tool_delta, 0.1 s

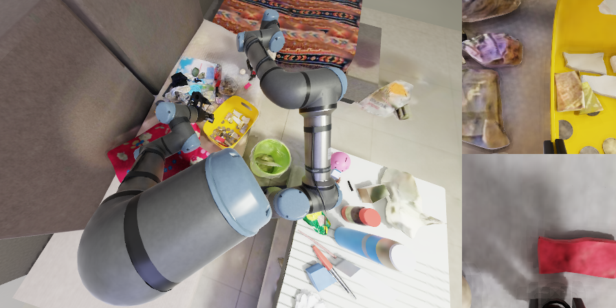R 174 762 793, -10 99 -12, 95 6 -30, 26. L -89 684 422, 43 78 45, 81 -11 -58, 4. Camera 785, 3 96 28, 100 -3 0

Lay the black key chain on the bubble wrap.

R500500502500500500512 L500500500500500500535
